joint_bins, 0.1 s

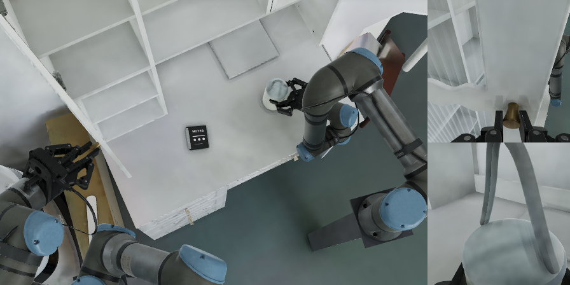R joints -73 -177 -107 79 117 -11, 569 -300 109, 66 67 -34, 71 -70 0, 84. L joints -33 -49 -96 -153 39 125, 314 314 829, 49 -70 -53, -82 -57 0, 20. Camera -47 116 2037, 24 -7 -97, -27 -96 0

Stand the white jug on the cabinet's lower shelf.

128 130 125 128 128 128 197 128 128 128 128 128 128 15
